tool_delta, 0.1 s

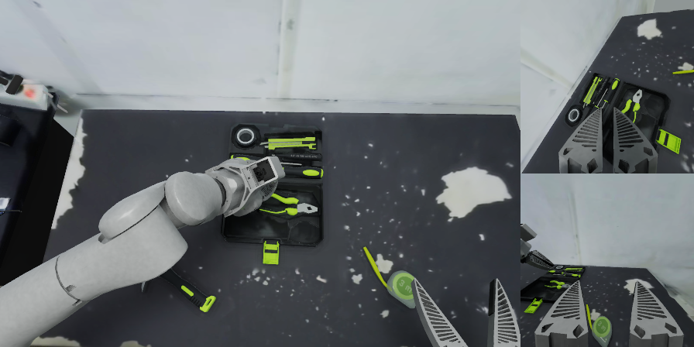R 320 598 31, 2 33 94, 100 -4 -1, 119. L 11 690 263, 38 82 43, 40 27 -87, 23. Camera 808, -1 93 37, 100 1 0

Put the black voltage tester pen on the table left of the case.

R500500500500500500499 L521488522494496513499
